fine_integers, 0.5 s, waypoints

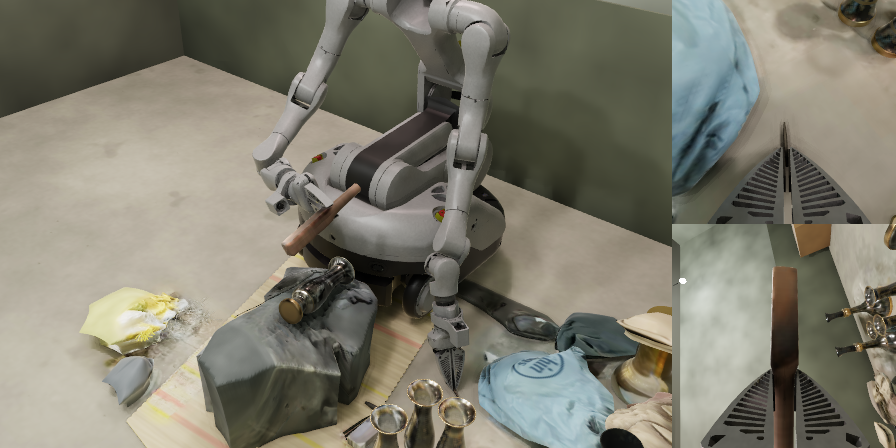R 523 148 531, 34 92 21, -20 29 -94, 27. L 371 458 21, 18 31 -93, 86 -51 -1, 5. Camera 1588 1107 1470, -62 -55 -56, -66 75 0
52280,14810,53149,-12882,4350,-546,2735,37110,45848,2120,-25343,-14423,-4670,512

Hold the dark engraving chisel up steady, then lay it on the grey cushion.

52279,14797,53139,-12892,4343,-548,0,34708,43591,1958,-25375,-14532,-4519,0
